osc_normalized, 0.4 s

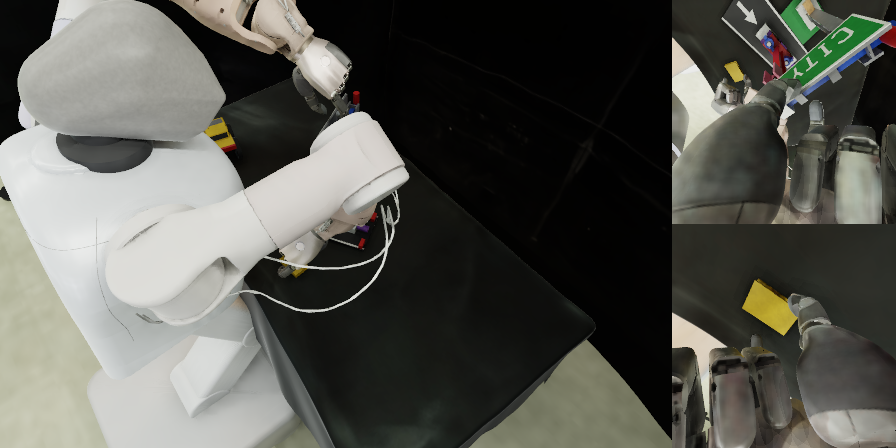R 261 -53 37, 5 50 -87, 99 -10 -1, 54, tips -52 -66 201, -49 -131 201, -22 -78 97, -3 -80 91, 16 -85 80. L 448 42 324, 25 9 -96, 54 -84 6, 21, tips -42 81 194, -41 111 194, -25 78 97, -3 80 93, 15 86 83. Camera -18 -594 950, 36 49 -79, 80 -61 -1

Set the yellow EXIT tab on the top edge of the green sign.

[-0.003, 0.044, -0.070, 0.000, 0.000, 0.000, -0.15, 0.000, 0.000, 0.000, 0.000, 0.000, 0.000, 0.000, 0.000, 0.000, 0.000, 0.000, 0.000, 0.000, 0.000, 0.000, 0.000, 0.000, 0.000, 0.000, 0.000, 0.000, 0.50, 0.000, 0.000, 0.000, 0.000, 0.000, 0.000, 0.000, 0.000, 0.000, 0.000, 0.000, 0.000, 0.000, 0.000, 0.000]
